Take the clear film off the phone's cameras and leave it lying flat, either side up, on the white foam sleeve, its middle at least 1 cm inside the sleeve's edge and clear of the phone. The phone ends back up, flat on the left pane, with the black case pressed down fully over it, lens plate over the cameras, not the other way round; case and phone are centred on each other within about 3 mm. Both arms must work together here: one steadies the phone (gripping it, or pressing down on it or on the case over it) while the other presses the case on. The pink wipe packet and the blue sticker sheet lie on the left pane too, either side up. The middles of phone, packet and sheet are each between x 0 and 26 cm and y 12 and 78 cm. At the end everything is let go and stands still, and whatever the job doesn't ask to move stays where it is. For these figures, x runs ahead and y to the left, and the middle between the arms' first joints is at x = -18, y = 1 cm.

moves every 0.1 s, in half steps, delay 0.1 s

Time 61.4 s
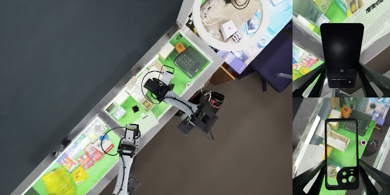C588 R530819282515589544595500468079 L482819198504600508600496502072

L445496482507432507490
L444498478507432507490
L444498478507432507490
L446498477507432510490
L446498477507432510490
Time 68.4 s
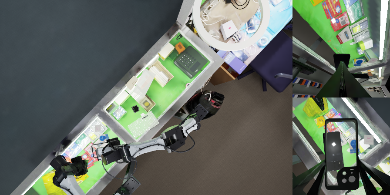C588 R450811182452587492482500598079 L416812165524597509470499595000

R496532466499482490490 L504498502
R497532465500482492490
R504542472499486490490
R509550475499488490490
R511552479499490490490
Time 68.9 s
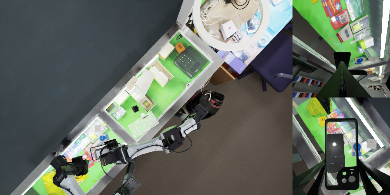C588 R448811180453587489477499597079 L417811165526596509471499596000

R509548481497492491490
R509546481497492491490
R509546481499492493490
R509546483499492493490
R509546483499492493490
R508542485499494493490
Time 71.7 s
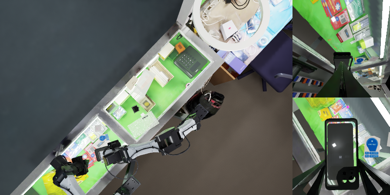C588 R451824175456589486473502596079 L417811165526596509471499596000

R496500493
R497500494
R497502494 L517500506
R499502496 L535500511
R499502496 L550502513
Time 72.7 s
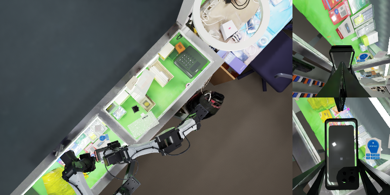C588 R450824175454588485473503596079 L427814169526596506473501596000

R503512500 L515530502506494500500
R501514501502500496490 L510526502506494500500
R501516501 L507522502506496500500
R501518501 L507518502
R501520501 L508520500
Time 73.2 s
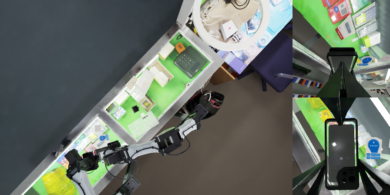C588 R451825175455588485473502596079 L429819169524597507471500596000

R503522500503500494490 L511522498
R503524500502500493490 L513524496
R503522500502500493490 L513520496
R501518501 L512514495
R501514501 L513512493500498494500
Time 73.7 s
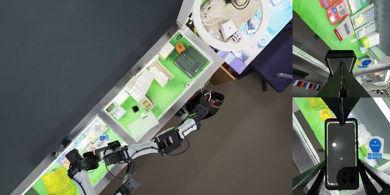C588 R451826175456588485473502596079 L428822170523597509471498596000

R501512501 L514512492499498493500
R501510501 L514512492499498493500
L514510492499498493500
L513508493497500494500
R499494501 L507506496
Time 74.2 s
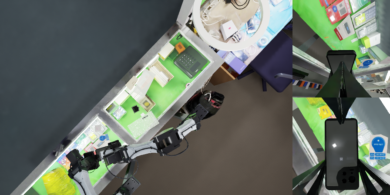C588 R451828175457589486473502596079 L429823170524597509471498596000

L504504499
L503504497
L503502497
L503502497
hold
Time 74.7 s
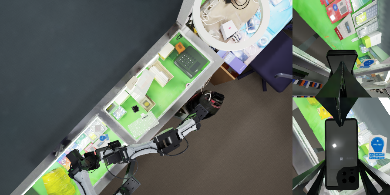C588 R451828175458589486473502596079 L430823169525596509471499596000

hold
R497500500 L501508499
R494500500 L501516499
R494500500 L500520500
R497504500 L497518503
R500506503 L494514505
R499504501 L494514505
R499502501 L493516504
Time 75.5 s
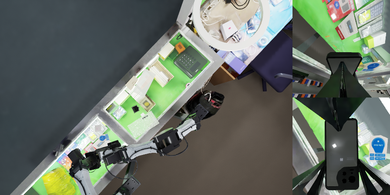C588 R451828174458590486472502596079 L431826169527596508471500596000

R497502500 L491516505
L491518505
R497502500 L491518505
R497502500500500503514 L493518504
R499500499500500503511 L493518504
R499474499500500503509 L493518504
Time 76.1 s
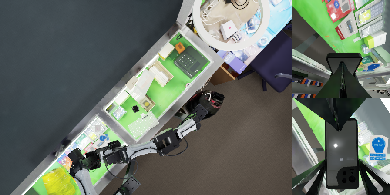C588 R451828175458590486472502596086 L431827169527596508471500596000

R499448501 L493516504
R501424501 L491516503
R501406501 L491516503
R506418503 L491516503
R511430506 L491516503
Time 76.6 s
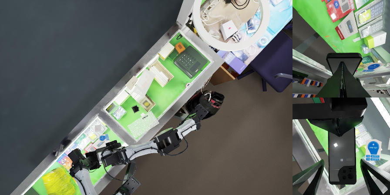C588 R449823174457589486472502596091 L431827169527596508471500596000

R514448506500502500460 L493516504
R511456506499502501460 L491516503
R507472505498500504479 L491516503
R506486503 L493516501
R507500502 L493516501
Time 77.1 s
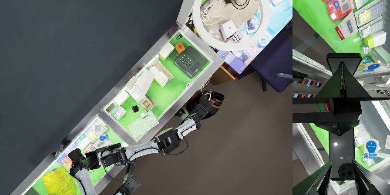C588 R450822174459590486472502596051 L431827169527596508471500596000

R506510503 L493516501
R501500501 L494516503
R497498500497500506500 L493516501
R497500497497500506500 L493516501
R501504499 L493516501
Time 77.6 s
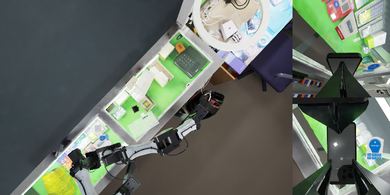C588 R450825174458590486472502596051 L431827169527596508471500596000

R506512500 L493516501
R504514502 L493516501
R506514503 L493516501
R507516502 L493516501
R507522502 L493516501
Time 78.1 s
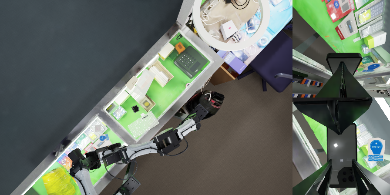C588 R450827174457589485472502596051 L431827169527596508471500596000

R507520502 L494516503
R507518502 L493516501
R507518502 L493516501
R507518502 L493516501
R507518502 L493516501
R507518502 L493516501
R507518502 L494516503
R507518502 L493516501
R507518502 L493516501
R507518502 L493516501
R507518502 L494516503
R506518503 L493516501
R508518503 L493516501
R507518502 L493516501
R507498502 L493496501
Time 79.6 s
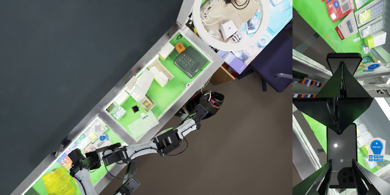C588 R450827174456589485472502596051 L431827169527596508471500596000

R507478502 L493476501
R507456505 L494454503
R507436502 L491434505
R511414503501500499529 L482410501501500504540
R514398503500500500529 L478394491500500503540
R525404509500502500516 L472404482500500503540
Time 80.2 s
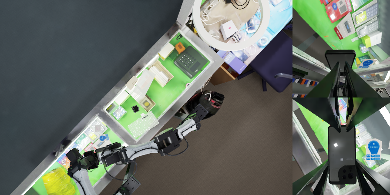C588 R450823174458589486472502596071 L429822171526596509471499596026

R529410511 L473422474499500501540
R528418510 L477440469497502500533
R527432508 L483450472499504501514
R528446510 L484456477
R531456510 L485460478
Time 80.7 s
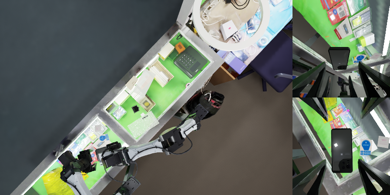C588 R452814175457589485472502596079 L424813170526596510469498595078

R532458511 L482460481
R531456510 L481462482
R529454508 L484466482
R525456507 L489472483
R522460507 L495476483
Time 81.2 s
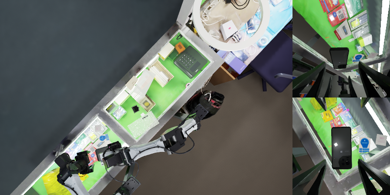C588 R454813176457589486472502596079 L421810169525596511470497595078

R521464505 L496480484
R521466505 L495480486
R520466504 L495480486
R520466504 L495480486
R515468502 L496482487
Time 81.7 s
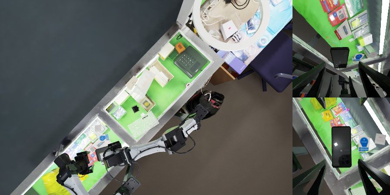C588 R455811176458589486472502596079 L421809168526596511470497595078

R511480500 L499488490
R507496499 L502494493
R504508499 L500496497
R503510500 L499496499
R500508500 L499496501
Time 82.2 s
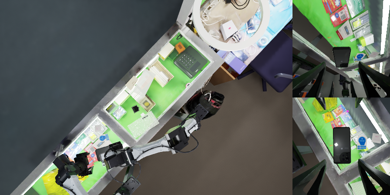C588 R456807176457589485473503596079 L421808167526596509471499596078

R499506501 L499496501
R497504500 L499496501
R497504500 L499496501
R497504500 L499496501
R497504500 L499496501
R497504500 L499496501
R497504500 L499496501
R497504500 L499496501
R497504500 L499496501
R497504500
R497504500
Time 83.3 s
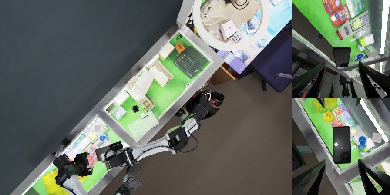C588 R457807176457589485473503596079 L421808167526596509471499596078

R497504500
hold
hold
hold
hold
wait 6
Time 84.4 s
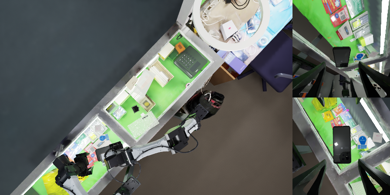C588 R457808176458589485473503596079 L421808167525596509471499596078

hold
hold
hold
hold
hold
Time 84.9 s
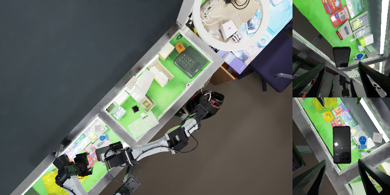C588 R457808176457589485473503596079 L421808167525596509471499596078

done
